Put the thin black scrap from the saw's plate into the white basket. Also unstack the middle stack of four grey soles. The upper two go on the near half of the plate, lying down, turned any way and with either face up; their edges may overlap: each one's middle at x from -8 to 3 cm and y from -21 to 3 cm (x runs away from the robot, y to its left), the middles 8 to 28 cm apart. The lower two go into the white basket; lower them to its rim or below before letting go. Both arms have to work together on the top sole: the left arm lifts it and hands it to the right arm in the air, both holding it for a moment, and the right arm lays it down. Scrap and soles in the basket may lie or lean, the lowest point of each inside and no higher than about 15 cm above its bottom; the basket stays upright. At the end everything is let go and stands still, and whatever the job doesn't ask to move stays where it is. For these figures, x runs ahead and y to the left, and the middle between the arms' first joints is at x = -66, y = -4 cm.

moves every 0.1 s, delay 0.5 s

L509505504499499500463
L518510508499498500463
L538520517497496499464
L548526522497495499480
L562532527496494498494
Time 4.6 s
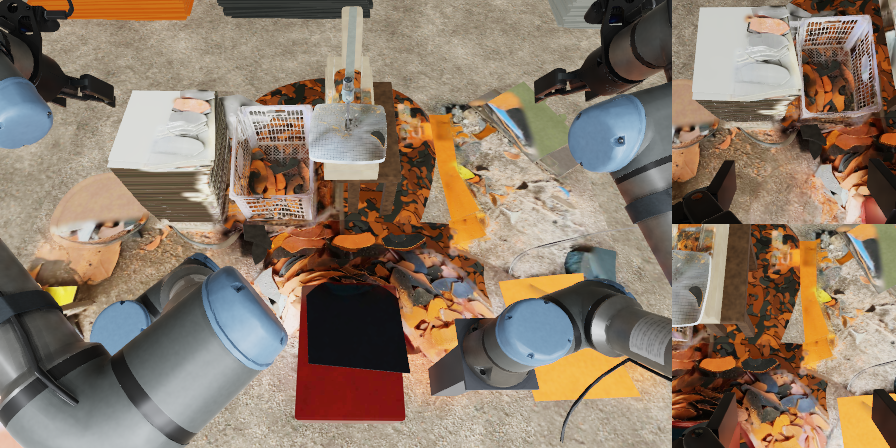C561 R603631387497587549600501505088 L383632384500587550600500499087

L564534528496493499500
L568536529495493498500
L567537530495493499500
L567536529495493499500
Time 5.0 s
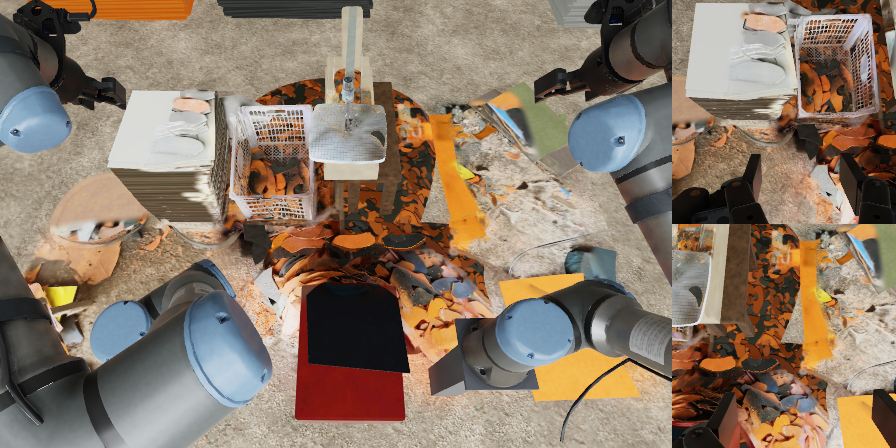C561 R603631387497587549600501505088 L391636388499587548600500503053

L567535530496493499500
L567534530496493499500
L567535530496493498500
L567535530495493499500
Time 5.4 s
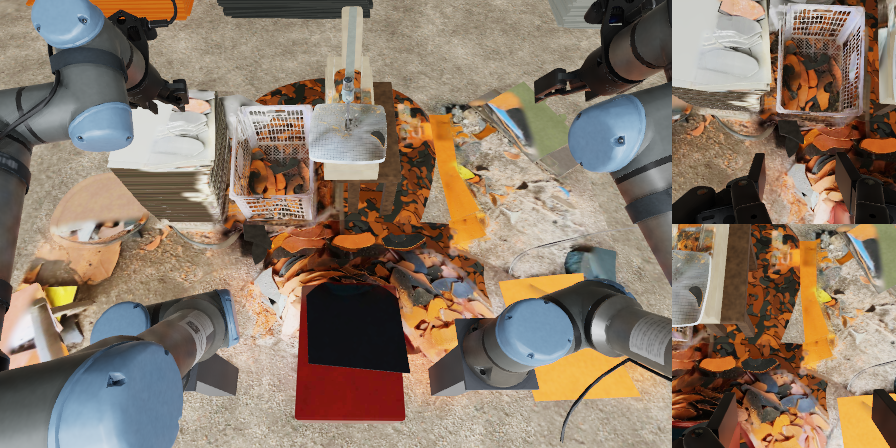C561 R603631387497587549600501505088 L415648397496590543599499511050

L567535530495493498500
L567535530495493499500
L567535530496492499500
L568536530496493499500
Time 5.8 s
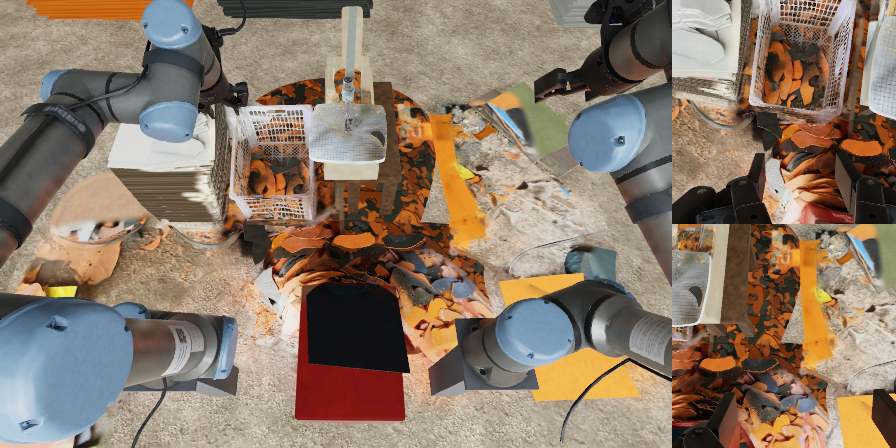C561 R603631387497587549600501505088 L439661407494592538598498520050

L567536529496493499500
L567536529495493498500
L567536529495493499500
L568536530495493499500
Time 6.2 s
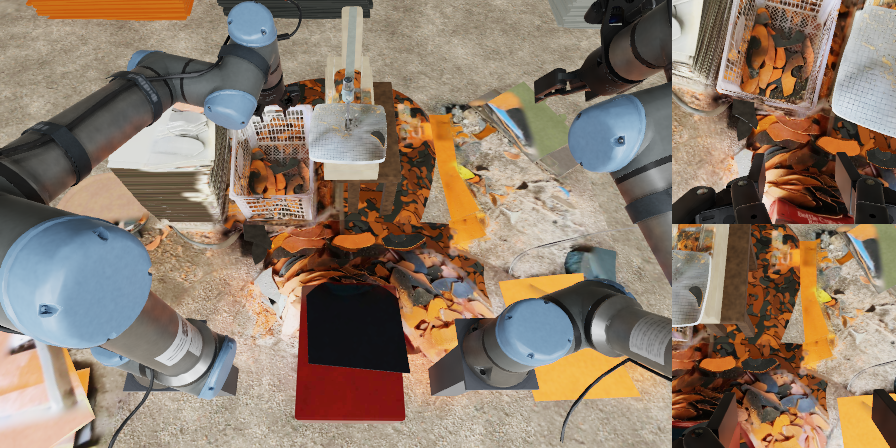C561 R603631387497587549600501505088 L463673418493595531596498529050

L568536529495493499500
L567537529495493499500
L567538529495493498500
L562541532496494499500
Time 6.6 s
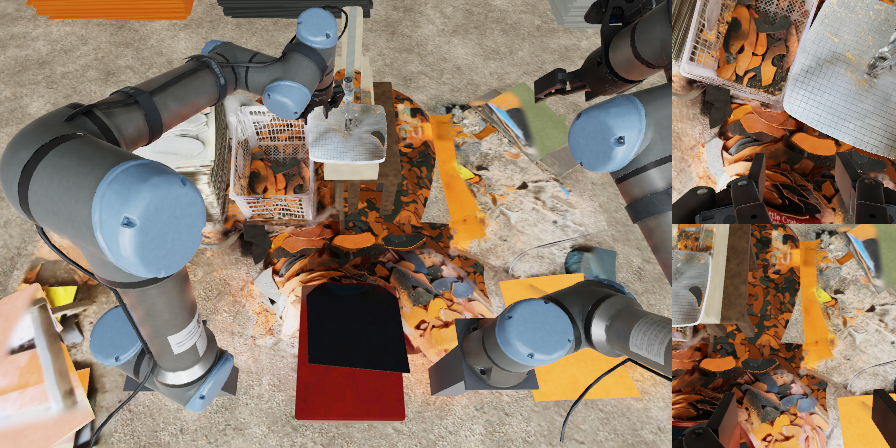C561 R603631387497587549600501505088 L488686428492596526593498538050

L557544535497495499500
L545546536498497500500
L538545535
L524535527
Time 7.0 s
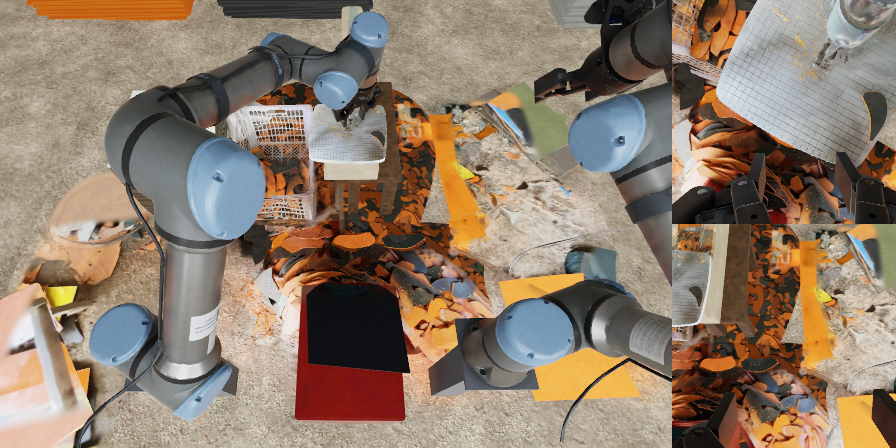C561 R603631387497587549600501505088 L512698438491598519589499546050

L518526520
L507513508
L504507503
L500502499
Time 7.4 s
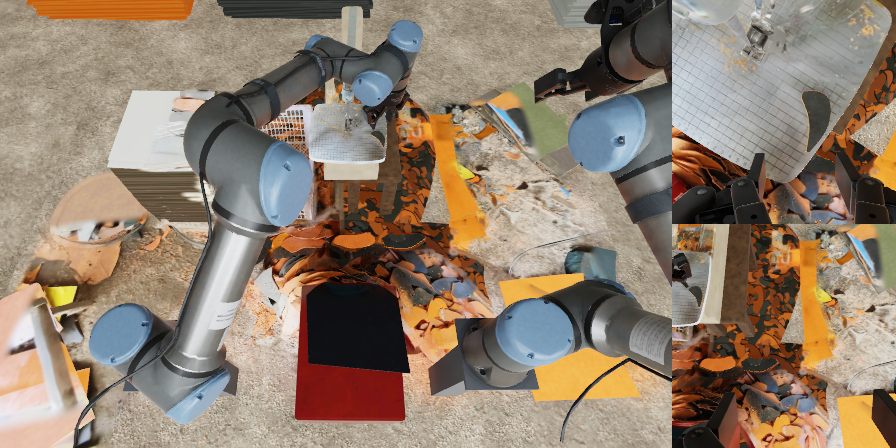C561 R603631387497587549600501505088 L531713450491598515586500551050

hold
hold
hold
hold
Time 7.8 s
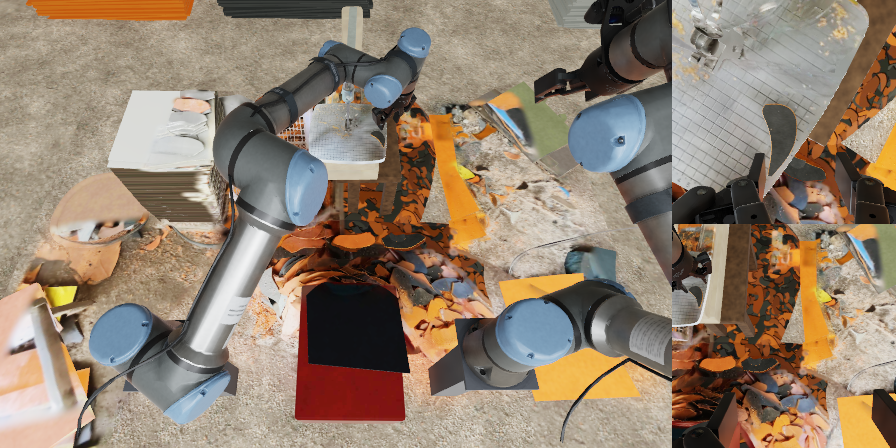C561 R603631387497587549600501505088 L537722457491598515586500551050

L495509499503500502483
L490518499505500503483
L488527500505500503485
L490526504504500502500
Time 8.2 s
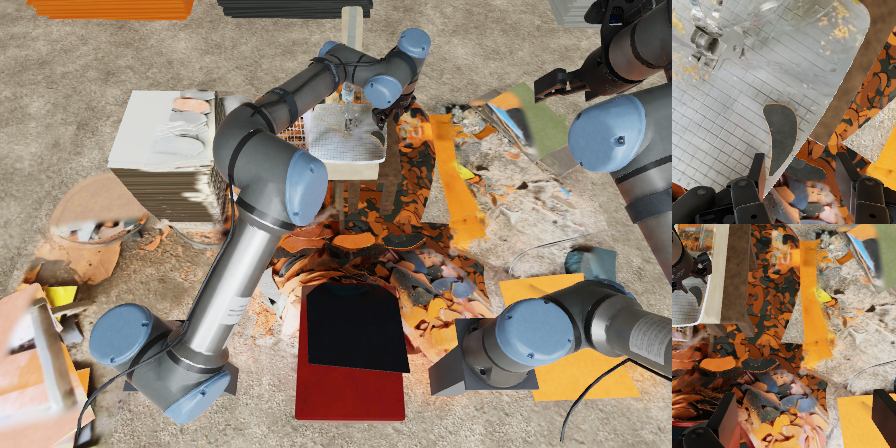C561 R603631387497587549600501505088 L537722457491598515586500551050

L494523505
L494521504
L497513503
L497509502
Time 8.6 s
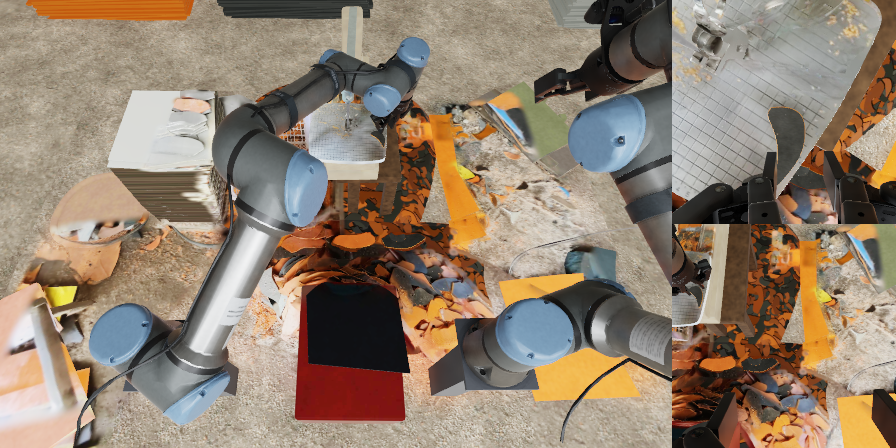C561 R603631387497587549600501505088 L535726456489598518586501551033

L498506502
L498504502
L498503502
L498502501
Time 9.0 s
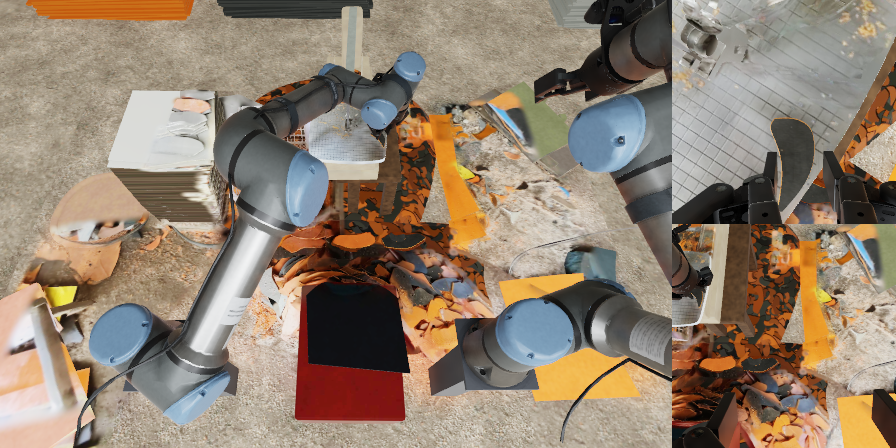C561 R603631387497587549600501505088 L533733458487597521586500551033

L498502501
L498501501
L498501501
hold
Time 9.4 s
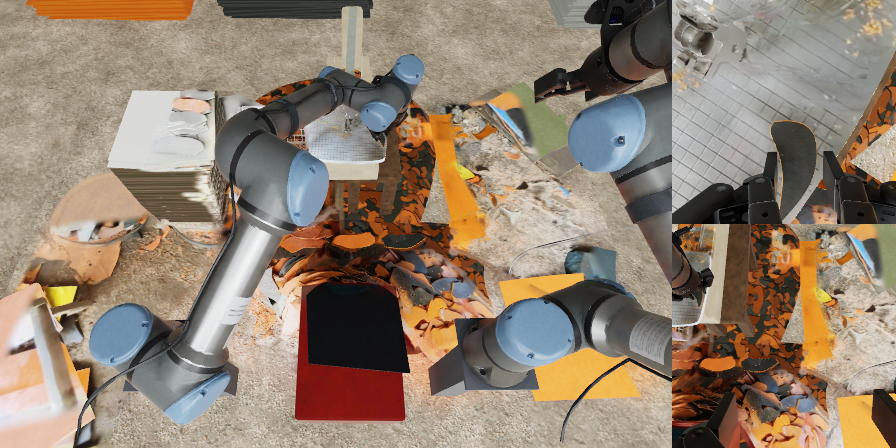C561 R603631387497587549600501505088 L533735458487597521586500551033

hold
hold
L500500500500500500467
L500500500500500500467
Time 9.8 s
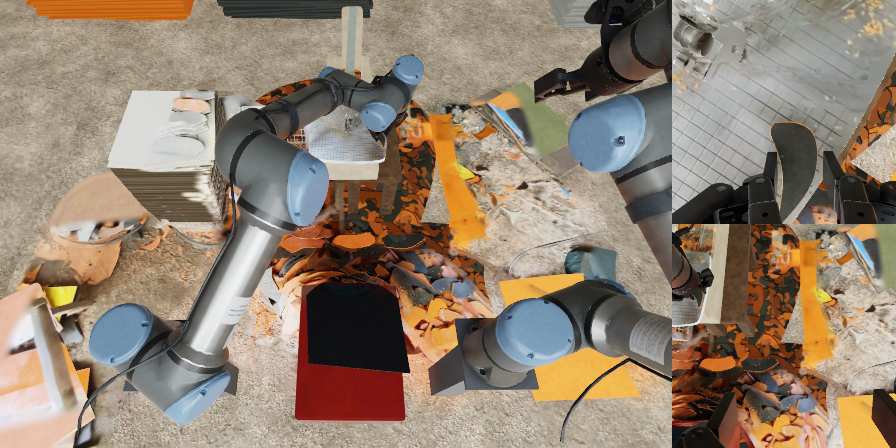C561 R603631387497587549600501505088 L533736458487597521586500551033

L499500500500500500468
L500500500499500500476
L500500500500500500476
L500500500499500500476
hold
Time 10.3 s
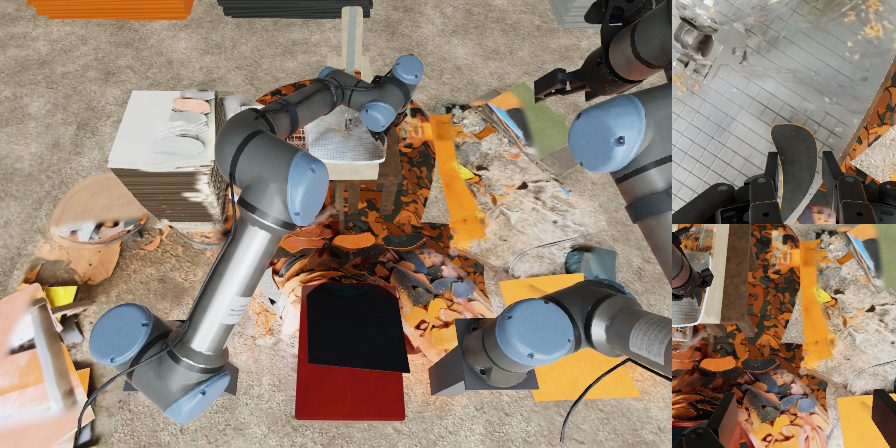C561 R603631387497587549600501505088 L533735458487597521586500551028

hold
hold
hold
L502492495
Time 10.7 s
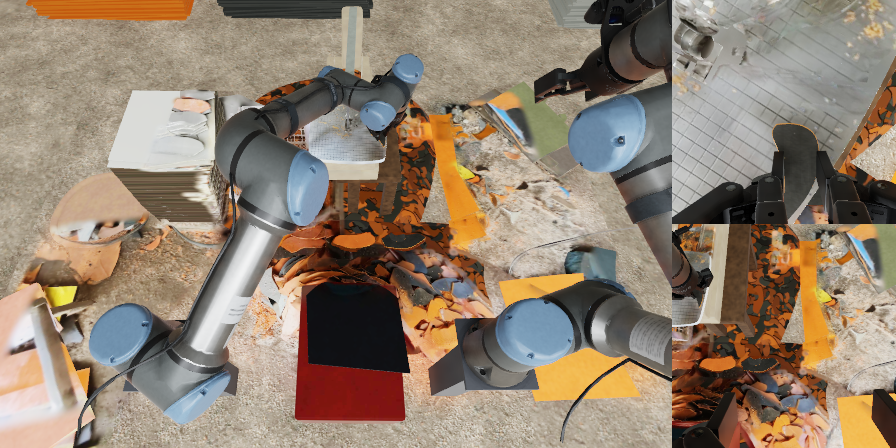C561 R603631387497587549600501505088 L533735458487597521586500551024

L503484490501499499490
L498480475504494495490
L493480465507488491490
L479484456508480487490
L470486456509476485490
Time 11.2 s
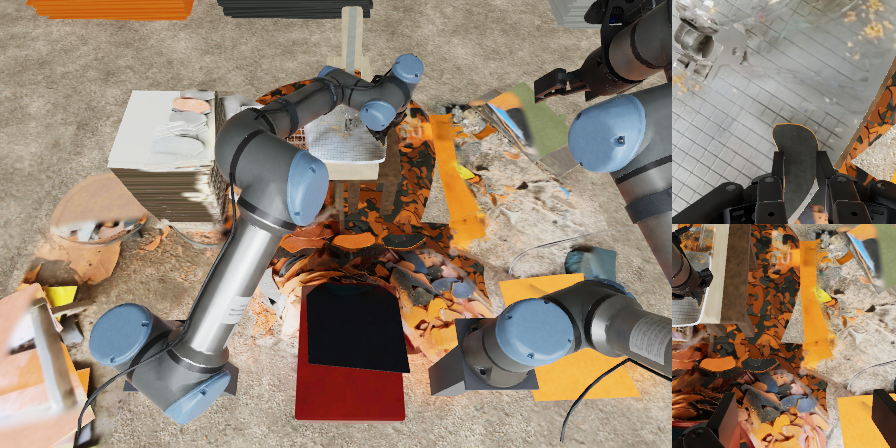C561 R603631387497587549600501505088 L533735458487597521586500551024

L455490468505471486490
L447491482500469488490
L441493496495467490490
L439495497494467491490
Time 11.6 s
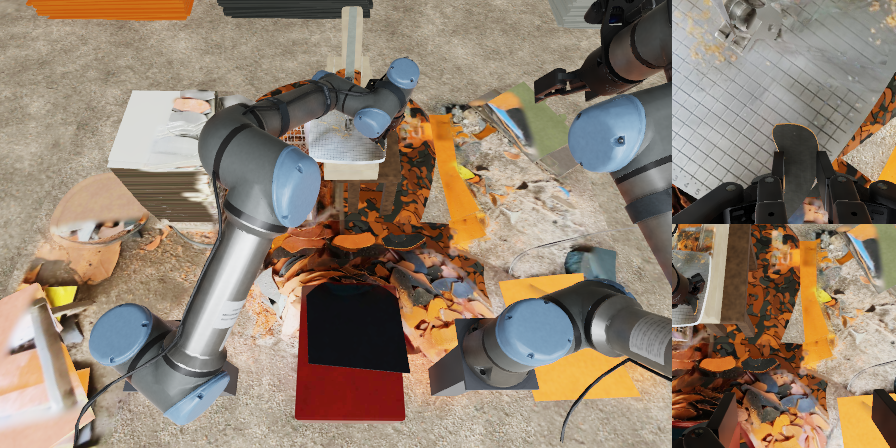C561 R603631387497587549600501505088 L531730449492597524581492559024

L438495506494471493490
L438496513494476494490
L438496527494483496490
L438498535494487497490
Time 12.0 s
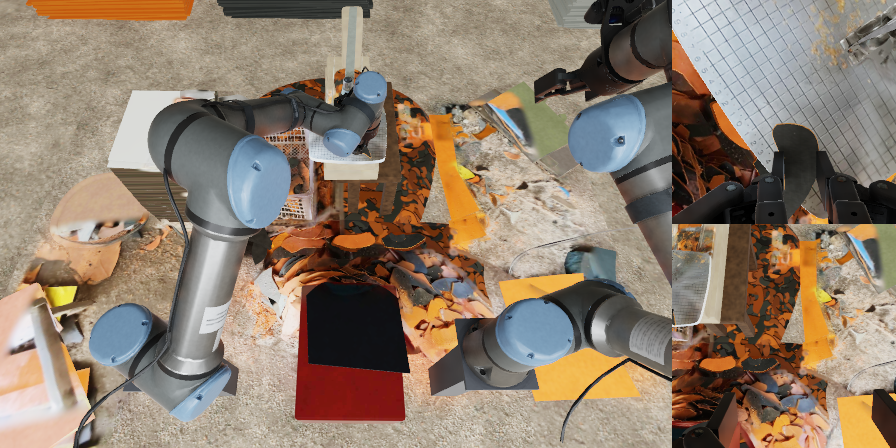C561 R603631387497587549600501505088 L515728439498597526553479582024

L439497544495492499490
L438500546494493499490
L439499547494494499490
L438500548494494499490
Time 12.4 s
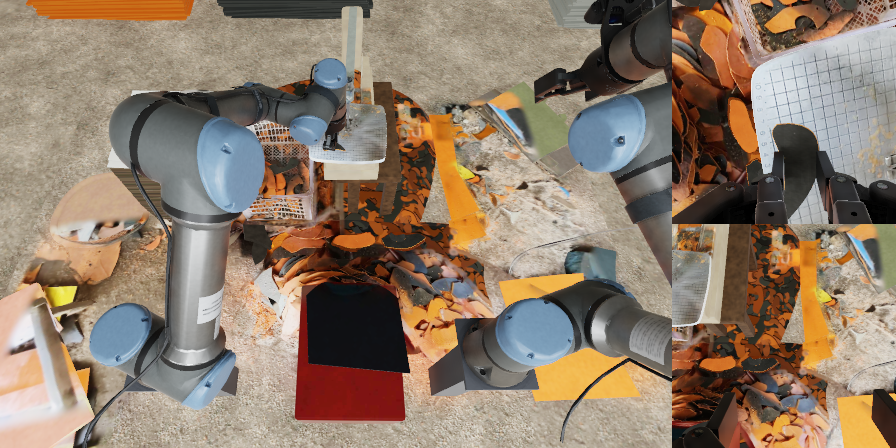C561 R603631387497587549600501505088 L492727442499598518520483596024

L442504545495495500490
L444508543495495500490
L455520535495496499490
L462529529496497499490
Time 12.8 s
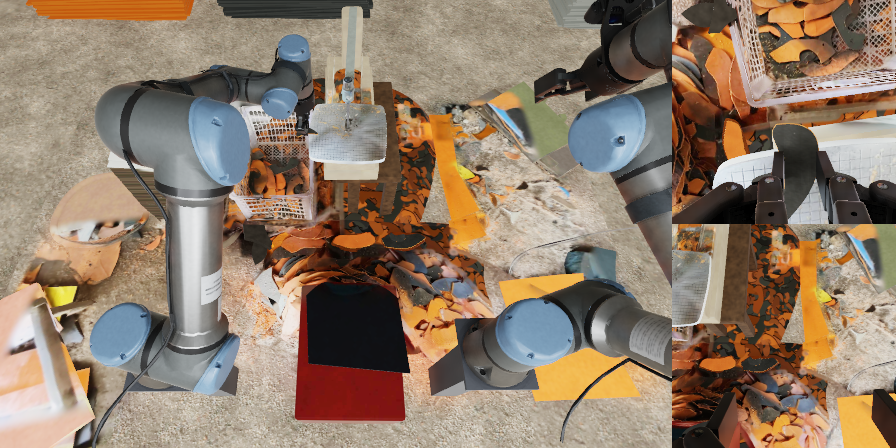C561 R603631387497587549600501505088 L473726456499599511510489599024

L476547519497498499490
L483557512
L494570506
L497574502
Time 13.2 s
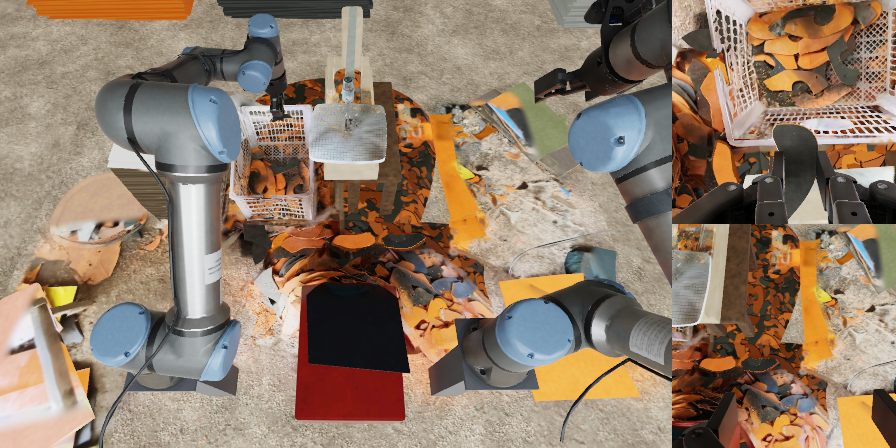C561 R603631387497587549600501505088 L450728474499600503502497600024

L500579500
L500578499
L500578500
L500577500
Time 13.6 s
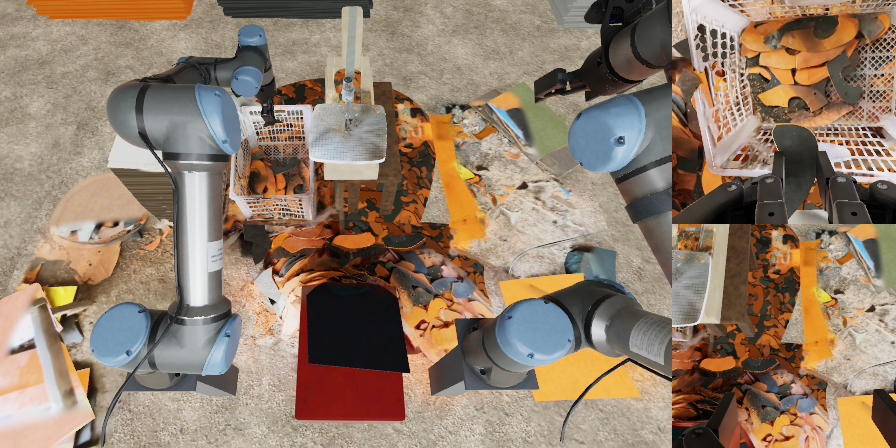C561 R603631387497587549600501505088 L442745481500600500499500600024

L500578501
L500578500
L500578501
L500577500
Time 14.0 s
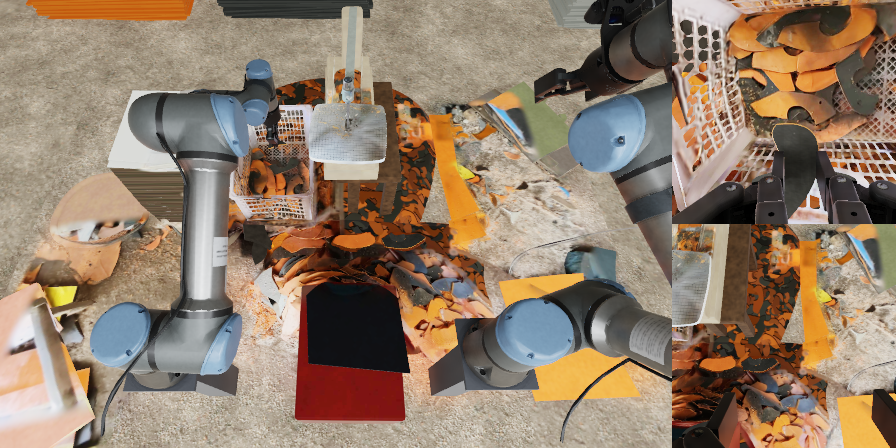C561 R603631387497587549600501505088 L441773481500600500499500600024

L500578501
L500578500
L500572500
L500565500
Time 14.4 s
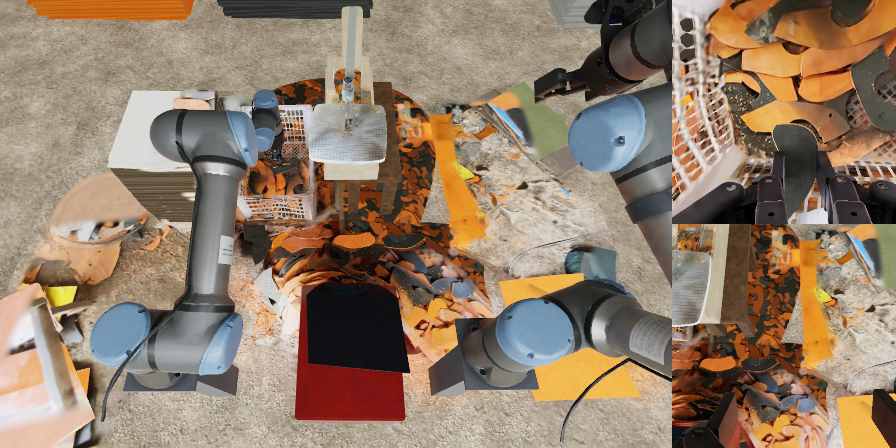C561 R603631387497587549600501505088 L441801481500600500499500600024

L500546501
L500534500
L499515499
L499506500
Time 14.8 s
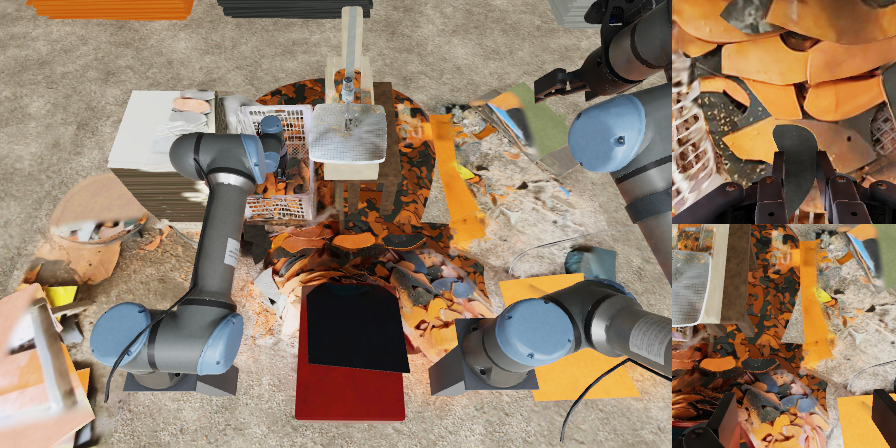C561 R603631387497587549600501505088 L441829482500600500499500600023

L499500500500500501479
L500499500500500501486
L500499501500500500492
L500500500
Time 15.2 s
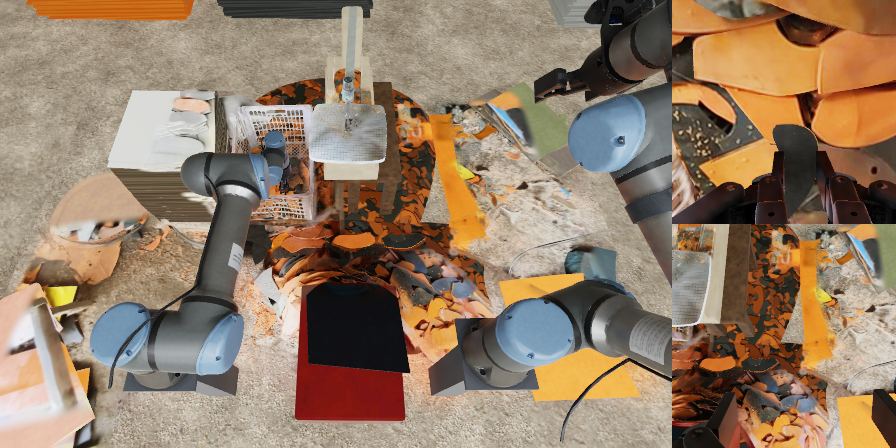C561 R603631387497587549600501505088 L442845482500600500499500600022

hold
hold
hold
hold
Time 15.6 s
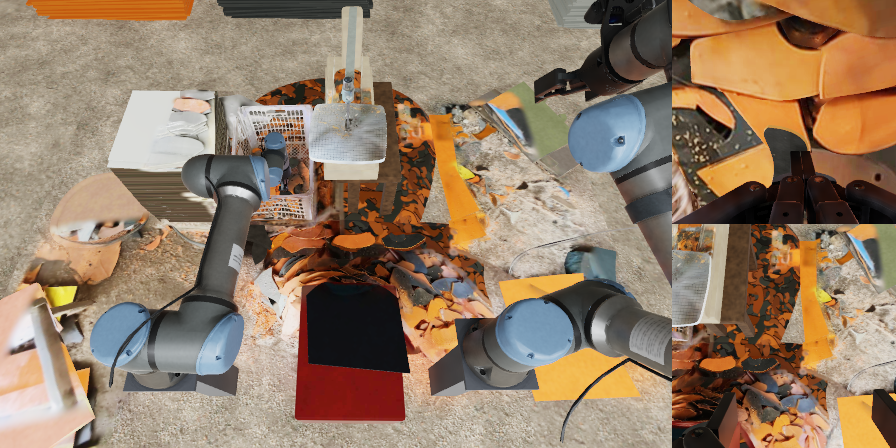C561 R603631387497587549600501505088 L441846481499600500499500600001

L499489500500500501540
L500478500500500501540
L500455501500500501540
L501440502501500500540
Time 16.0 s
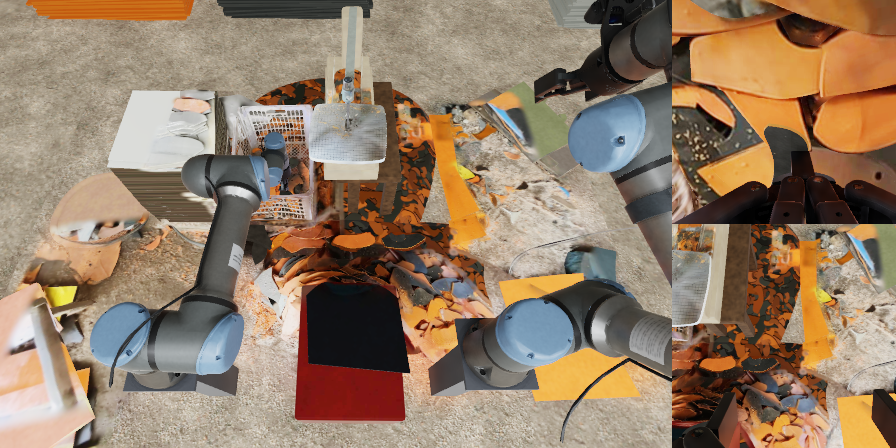C561 R603631387497587549600501505088 L441846481500600500499500600000

L501425502501500500540
L501421502501500500540
L501418502500500500537
L501418501500500500525
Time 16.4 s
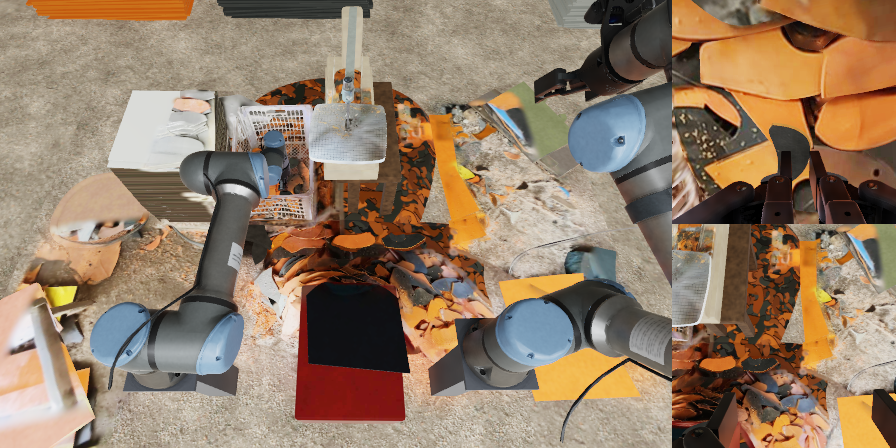C561 R603631387497587549600501505088 L441842481499600499499501600020

L501418501500500500514
L501417501
L501418501
L501418501
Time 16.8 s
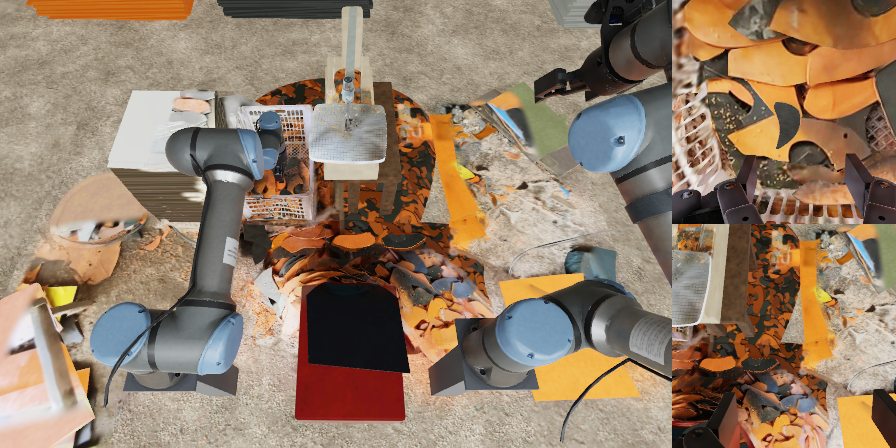C561 R603631387497587549600501505088 L441817481499600500499500600068

L501418501
L501418500
L497421500
L494425501
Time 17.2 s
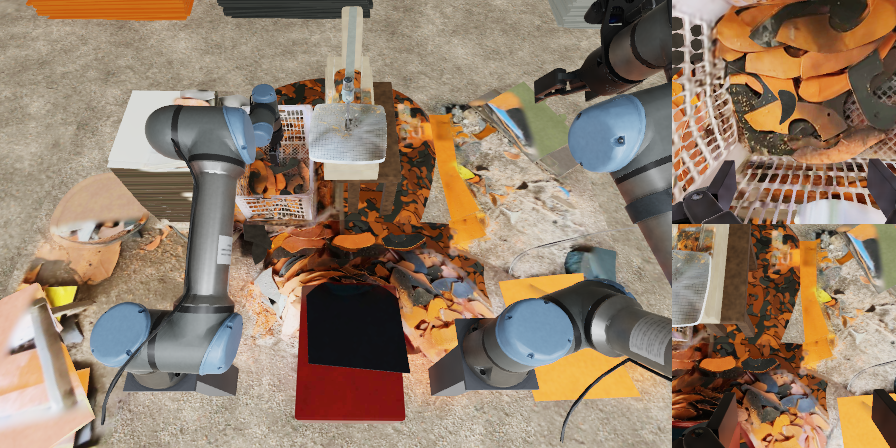C561 R603631387497587549600501505088 L441788481499600500499500600087

L482436502
L473445503501501500500
L456461503500502500500
L447471504500503500500
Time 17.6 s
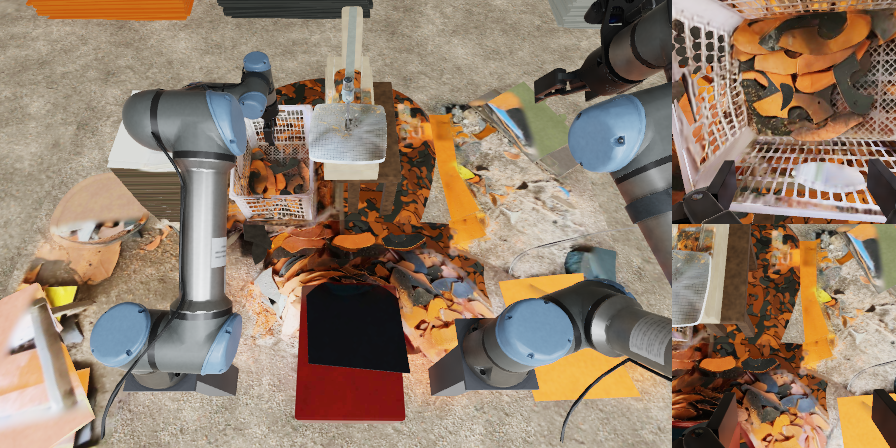C561 R603631387497587549600501505088 L441759481499600500499500600087

L433485505500504500500
L427491505501504500500
L421497505500504500500
L421498505500504500500
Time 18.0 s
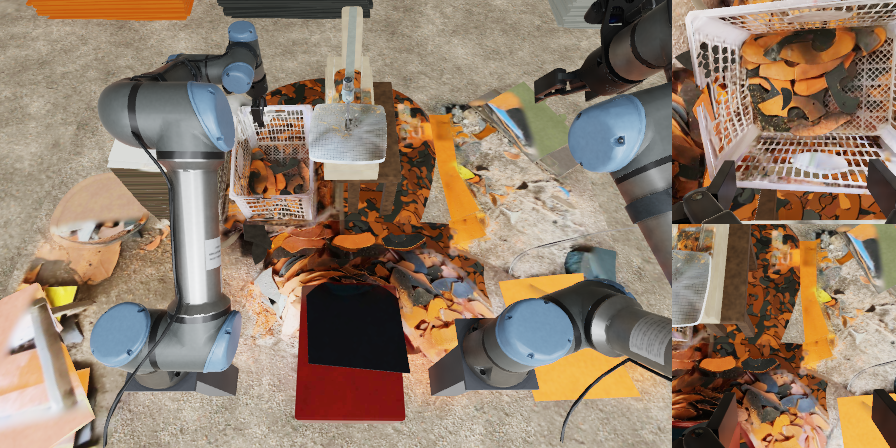C561 R603631387497587549600501505088 L434738482499600500500500600087

L421499506500504500500
L421501504500504500500
L426501504500503500500
L432501504500503501500
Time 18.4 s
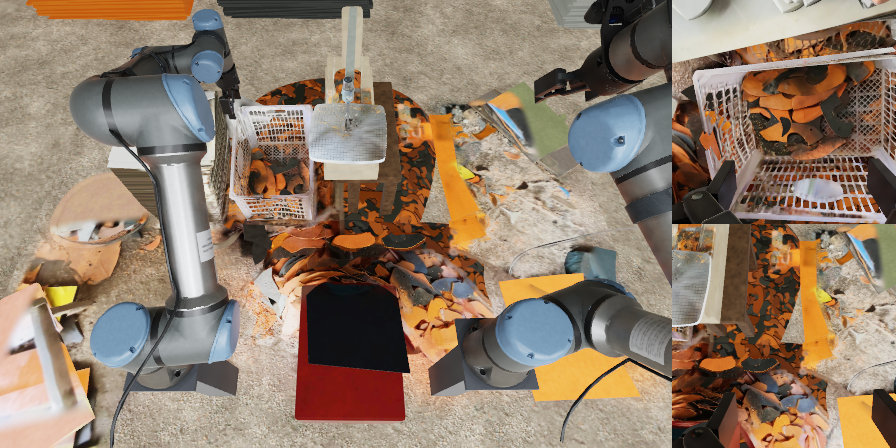C561 R603631387497587549600501505088 L410733484499600500505500600087

L451501503
L465501502500502500500
L485500501
L493500501
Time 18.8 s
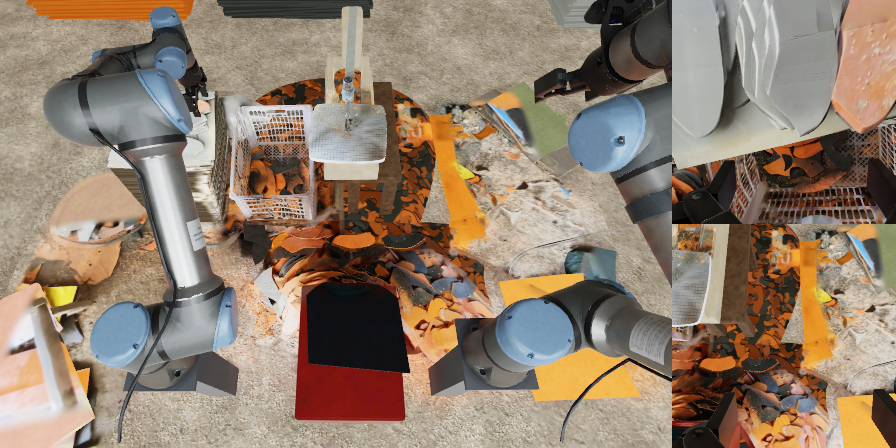C561 R603631387497587549600501505088 L382732486499600500509500600087

hold
hold
hold
L493505501500500500464
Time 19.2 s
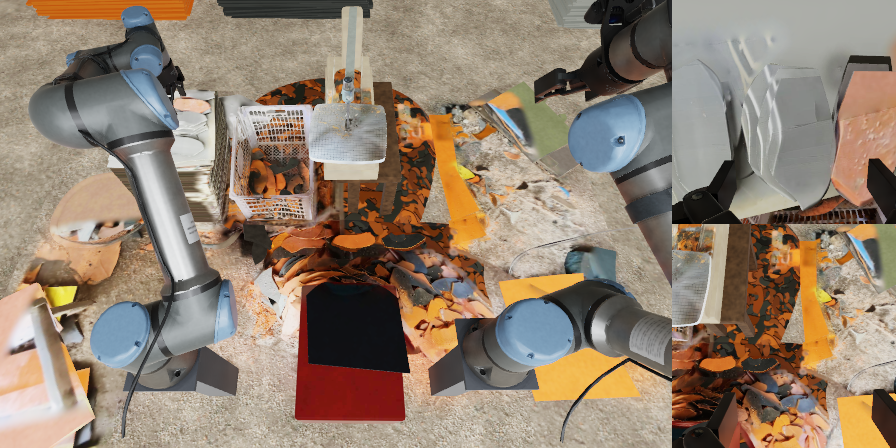C561 R603631387497587549600501505088 L365733488499600500512500599087

L485510503500500500464
L472518505500500500465
L465521506500500500481
L473525504500500500495
L484525503
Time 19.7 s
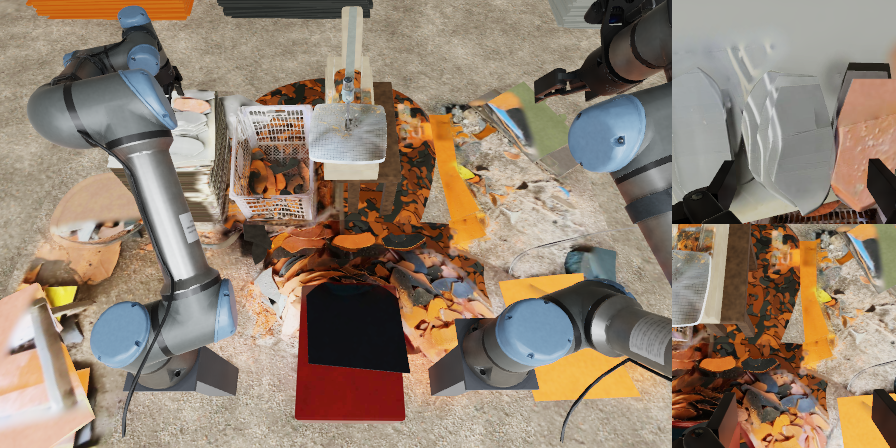C561 R603631387497587549600501505088 L364733488499600500512500599087

L496520501
L497515500
L499508500
L500508500
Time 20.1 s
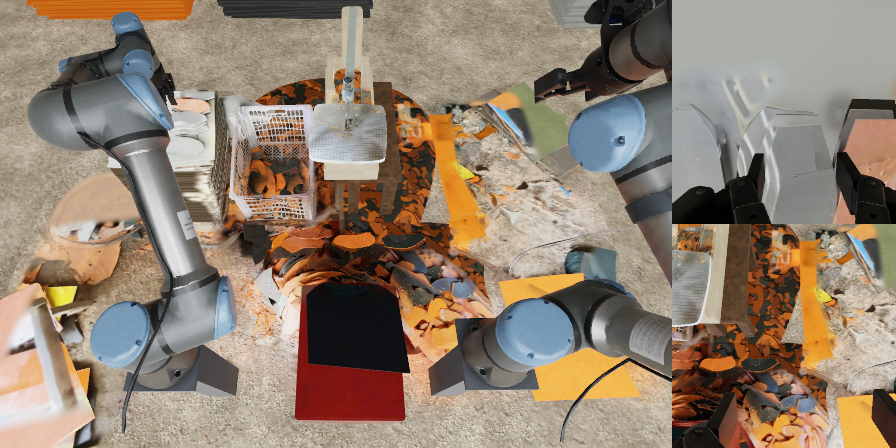C561 R603631387497587549600501505088 L355739490499600500512500599051

L500505500
L500503500
hold
hold
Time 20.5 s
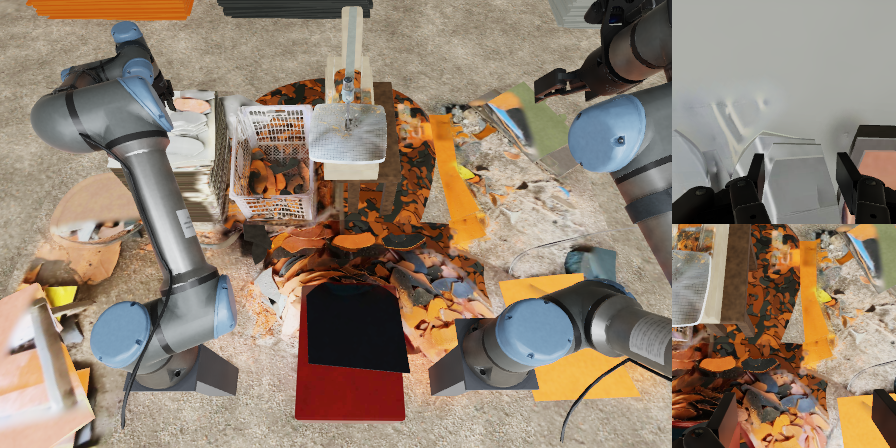C561 R603631387497587549600501505088 L352745490499600500512500599051

hold
L500500500500500500460
L500500499500500500460
L500500499500500500460
